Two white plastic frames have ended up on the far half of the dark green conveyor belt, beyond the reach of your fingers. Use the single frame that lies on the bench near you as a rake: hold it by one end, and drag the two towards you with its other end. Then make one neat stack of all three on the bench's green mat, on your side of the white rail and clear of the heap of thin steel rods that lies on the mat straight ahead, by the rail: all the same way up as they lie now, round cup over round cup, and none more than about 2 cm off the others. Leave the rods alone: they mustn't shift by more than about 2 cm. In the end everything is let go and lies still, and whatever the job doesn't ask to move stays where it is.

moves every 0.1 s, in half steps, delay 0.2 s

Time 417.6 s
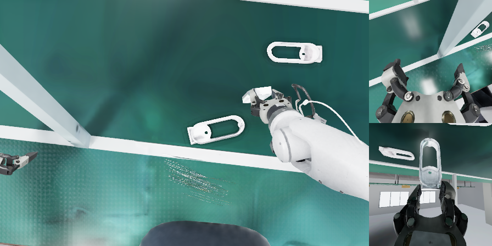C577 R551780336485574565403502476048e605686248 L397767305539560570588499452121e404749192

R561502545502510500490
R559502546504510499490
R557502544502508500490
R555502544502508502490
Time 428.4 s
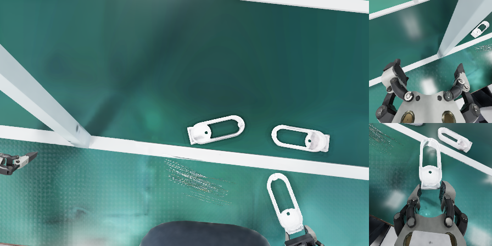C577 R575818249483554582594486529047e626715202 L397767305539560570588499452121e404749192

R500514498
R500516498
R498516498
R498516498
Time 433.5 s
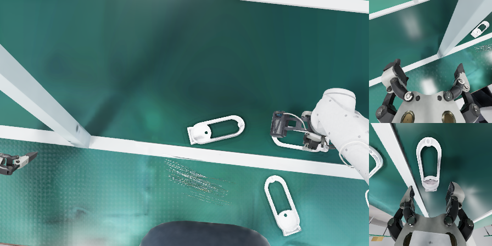C577 R588814315500600501521499598085e600705251 L397767305539560570588499452121e404749192

hold
hold
hold
hold
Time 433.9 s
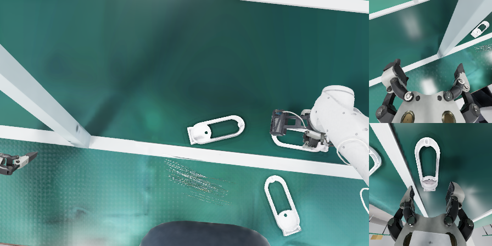C577 R588815316500600500520500598085e599706252 L397767305539560570588499452121e404749192

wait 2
R501524494
R502542490
R502548488500498498500
R503534491
R499526496
R500524500
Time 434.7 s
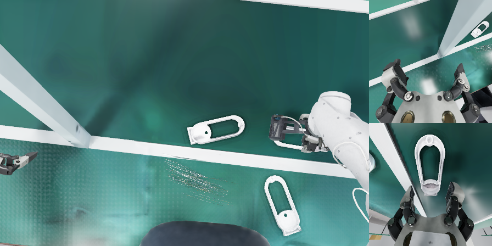C577 R588822314501600500519500598085e597709252 L397767305539560570588499452121e404749192

R500522502
R500518500
R500516500
R500516500
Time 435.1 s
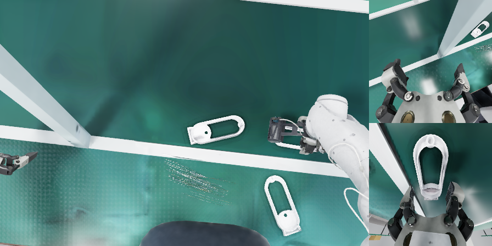C577 R588826314501600500519500598085e595713253 L397767305539560570588499452121e404749192

R500514500
R500512500e485502508
R500508500e487498508
R503500504
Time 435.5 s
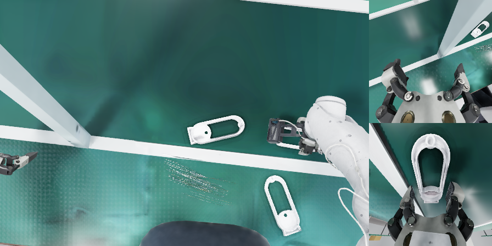C577 R588829314501600500519500598085e593715253 L397767305539560570588499452121e404749192

R501496506
R501498504
R501498504
R501498504
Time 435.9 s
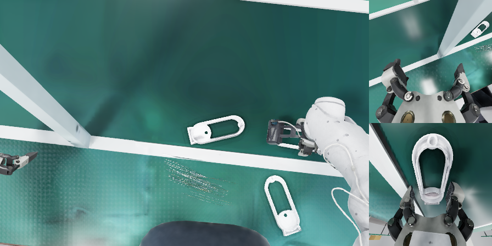C577 R588830314501600500519500598085e592714254 L397767305539560570588499452121e404749192

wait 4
R500500500500500500460
R500500500500500500460
R500500500500500500460
R500500500500500500460
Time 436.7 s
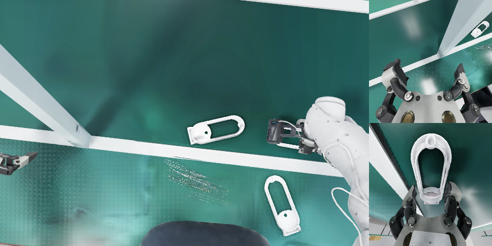C577 R588830314501600500519500598060e592714254 L397767305539560570588499452121e404749192

R500500500500500500460
R500500500500500500460
hold
hold
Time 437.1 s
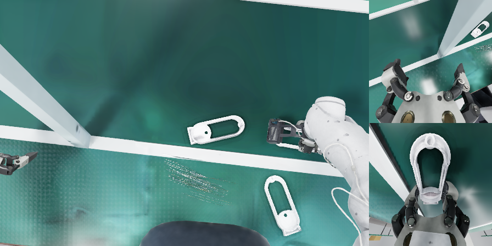C577 R588830314501600500519500598060e594712253 L397767305539560570588499452121e404749192

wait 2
R499458492500506500490
R498418486500510500490
R498428472502522502490
R496462458502532502490
R493490438498534500490
R493494442498534500490
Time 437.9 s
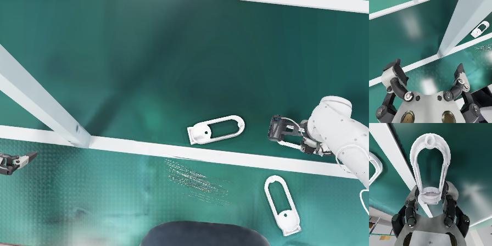C577 R587819310501600501531499595060e601705251 L397767305539560570588499452121e404749192

R491496441498534502490
R491496443500534502490e542504455
R491496441500534502490e540506454
R491498439498536502490
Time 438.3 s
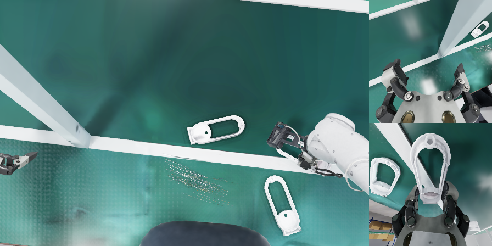C577 R586818299502600500554499584060e609702244 L397767305539560570588499452121e404749192

R493498436498536500490
R491498439498534502490
R491498439498534502490
R493498438500534500490
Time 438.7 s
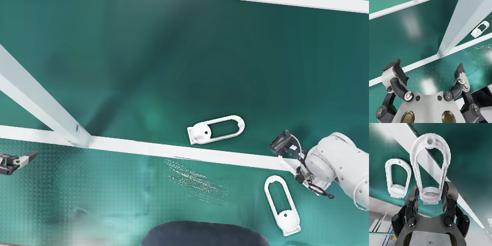C577 R584817287501600501574499567060e616703236 L397767305539560570588499452121e404749192

R489498443498532502490
R491498451498526502490e520512461
R495498464500522500490e515512465
R496500474498512502490
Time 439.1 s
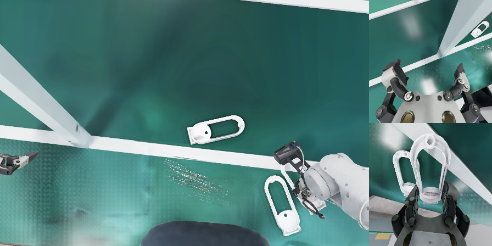C577 R583816276501600500589499546060e620703229 L397767305539560570588499452121e404749192

R495500479498510502490
R497500480500512500490
R495500481500510500490
R495500482500508502490
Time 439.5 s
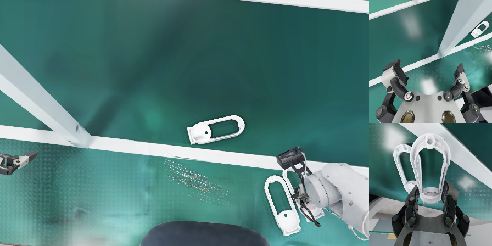C577 R582816272501600500592499539060e622704225 L397767305539560570588499452121e404749192

R495500482500508502490
R497500482498510500490
R497500482498510500490
R499500490
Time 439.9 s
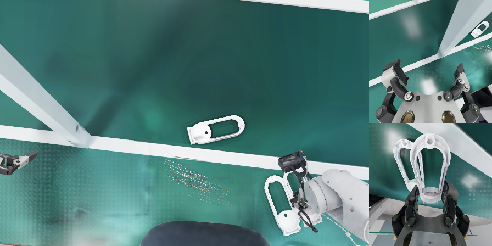C577 R582816269501600500595499532060e623704223 L397767305539560570588499452121e404749192

R499500494
hold
hold
R474502492
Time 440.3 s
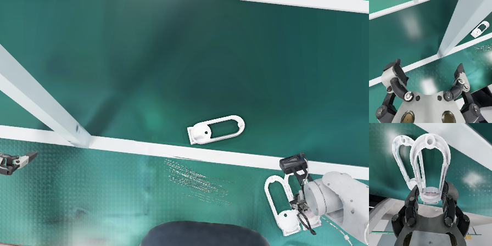C577 R582816267501600499596499529060e623705222 L397767305539560570588499452121e404749192

R456506486
R451506485
R462508487
R470510490
R474512490
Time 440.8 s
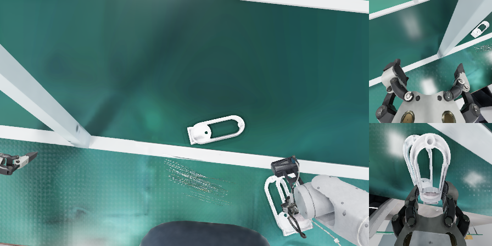C577 R575817265501600500596499529060e622706224 L397767305539560570588499452121e404749192

R476510491
R481506493
R489508496
R496512499
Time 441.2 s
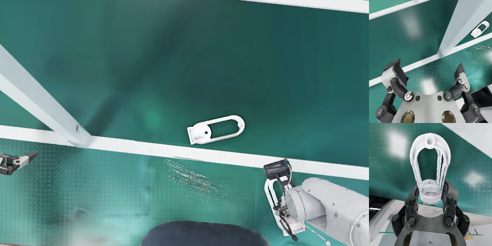C577 R570819263501600500596499529060e620708226 L397767305539560570588499452121e404749192

R498516498
R498516498
R498510498
R498504498e501508494
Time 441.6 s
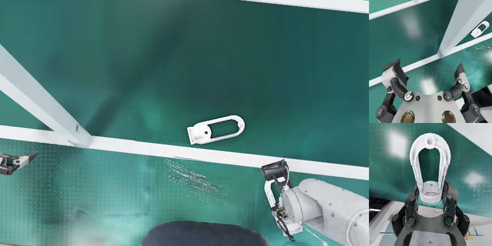C577 R570822263501600500596499529060e620709227 L397767305539560570588499452121e404749192

Re501508494
hold
hold
hold
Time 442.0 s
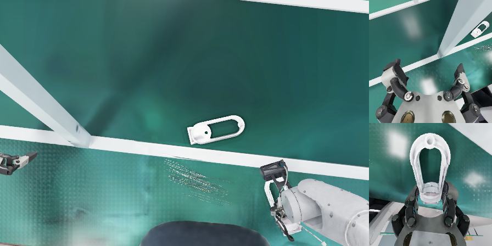C577 R570822263501600500596500529060e620711227 L397767305539560570588499452121e404749192

hold
R500500500502500500526
R500500500502500500526
R500500500500500500521
R500500500500500500505
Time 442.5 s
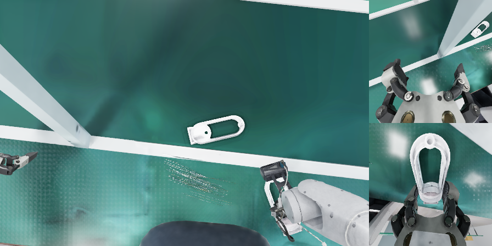C577 R570822263501600500596499529072e620711227 L397767305539560570588499452121e404749192

hold
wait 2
R493466507500496500500
R490430514500492500500
R475440538504478499500
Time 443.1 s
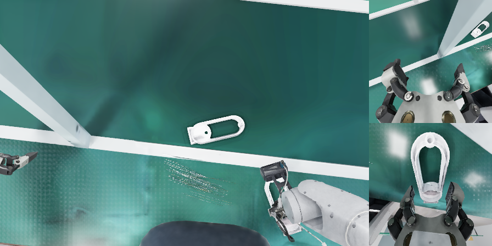C577 R569822263501600499595500530084e620710227 L397767305539560570588499452121e404749192

R466470554506468499500
R456492555504462499500
R458500555502462498500
R458500555502464498500
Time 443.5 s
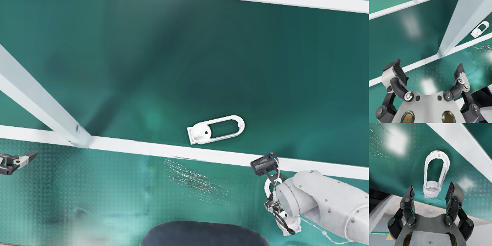C577 R564813270500600501589499545084e618707231 L397767305539560570588499452121e404749192

R456500557502464498500e460512546
R458500557502462498500e458514543
R453502553502464500500
R455502553502464498500
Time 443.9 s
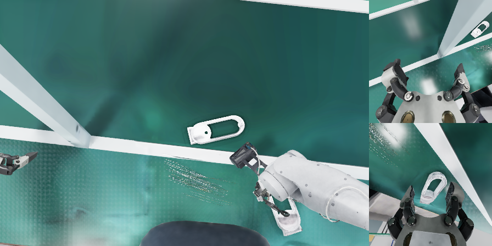C577 R556813281501600502574498567084e610708242 L397767305539560570588499452121e404749192

R456500555502464498500
R456500557504464497500
R458500555504464497500
R456500555502464498500
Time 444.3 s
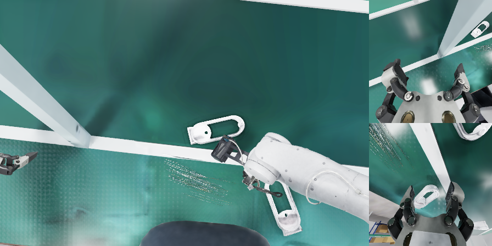C577 R547813291501600503554497584084e601709250 L397767305539560570588499452121e404749192

R456500557502464498500
R456500557504464499500e447512526
R458500555504464499500e449512522
R455502551502464500500
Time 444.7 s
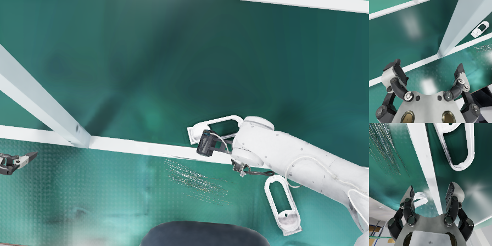C577 R537813303501600505526495596084e589709257 L397767305539560570588499452121e404749192

R453502553502464498500
R472502532502480498500
R476502528502482498500
R476502530502478498500
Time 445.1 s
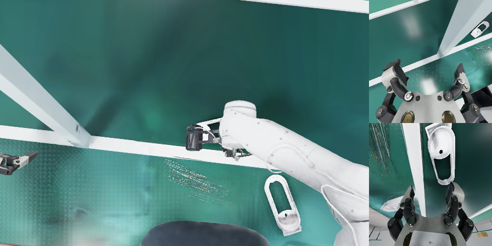C577 R530814312500600506506494600084e580711261 L397767305539560570588499452121e404749192

R472500532502478500500
R483502519500488500500
R488502516500492498500
R488502516500488498500
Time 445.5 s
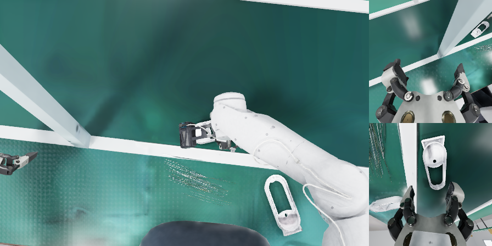C577 R525814318499600507492493599084e572711263 L397767305539560570588499452121e404749192

R486500516502488500500
R490502514502492500500
R492502511500492500500
R491502509500492498500
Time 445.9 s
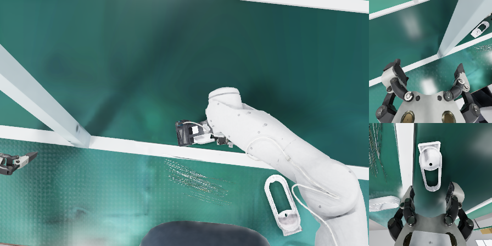C577 R523814321499600508484492598084e568712263 L397767305539560570588499452121e404749192

R492500511500492498500
R489500510500492500500
R495500507
hold
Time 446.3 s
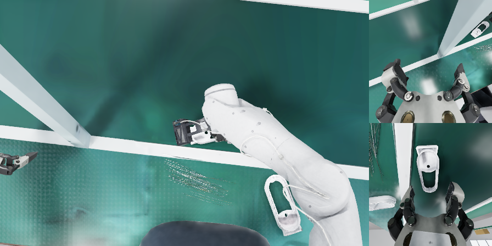C577 R521814323499600507479493598084e565712263 L397767305539560570588499452121e404749192

hold
hold
R501526496498500498500
R503544491496500499500
R502550488493500497500
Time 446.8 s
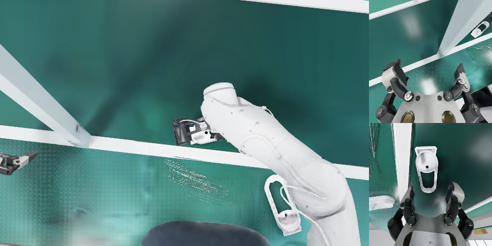C577 R521815323499600507478492597084e563713263 L397767305539560570588499452121e404749192

R501534492
R497528496
R500524498
R502522498
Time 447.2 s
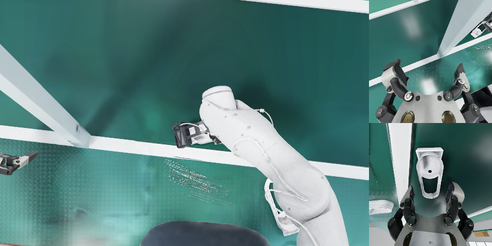C577 R521822322500600505478496597084e558718262 L397767305539560570588499452121e404749192

R500518498
R500516500
R500516500
R500514500
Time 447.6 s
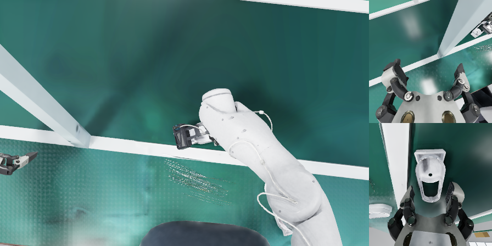C577 R521826322500600505478496597084e555721261 L397767305539560570588499452121e404749192

R498514498
R498508498
hold
hold
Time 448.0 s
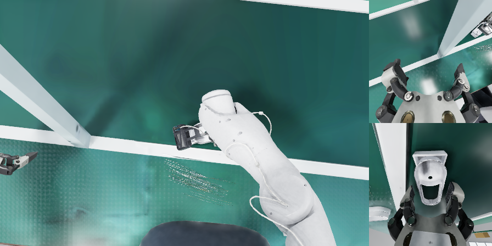C577 R521829322500600504478496597084e552723259 L397767305539560570588499452121e404749192

hold
R500500500500500500460
R502500500500500500460
R502500500500500500460
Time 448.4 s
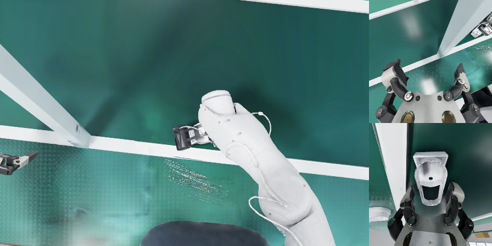C577 R521829322500600504478496597073e551723259 L397767305539560570588499452121e404749192

R500500500500500500460
R500500502500500500460
R500500502500500500460
hold
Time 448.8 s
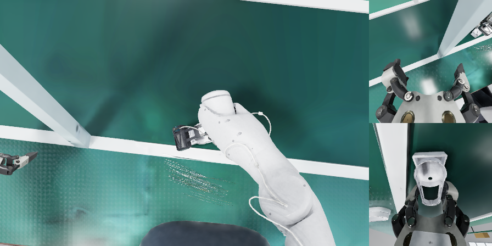C577 R521829322500600504478496597059e551723259 L397767305539560570588499452121e404749192

hold
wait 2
R506458489500492500490
R511416480500486500490
R526422474500474502490
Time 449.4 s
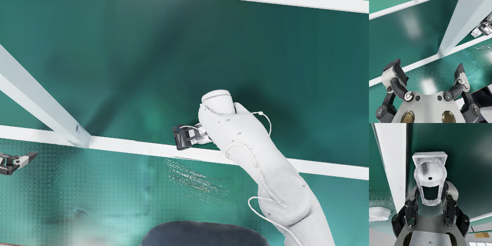C577 R521829321501600504477496597059e553722260 L397767305539560570588499452121e404749192

R535458462502464502490
R541484449500462500490
R537488448500462500490
R537490450500462500490e544448499
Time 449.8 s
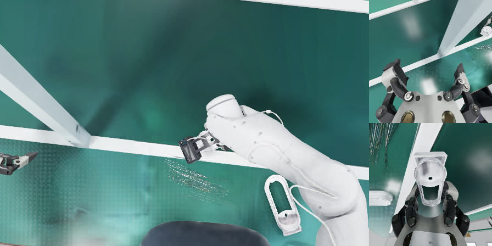C577 R526818312499600504454496589059e572710263 L397767305539560570588499452121e404749192

R537492448500462500490e536444499
R541490451502460498490
R539490450502462500490
R537490448500462500490
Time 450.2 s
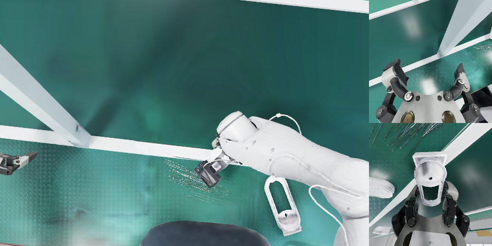C577 R531817303498600504433496574059e580702262 L397767305539560570588499452121e404749192

R537490448500462500490e523452494
R535490450500464500490e518450495
R537490450500462498490
R535490450500462500490
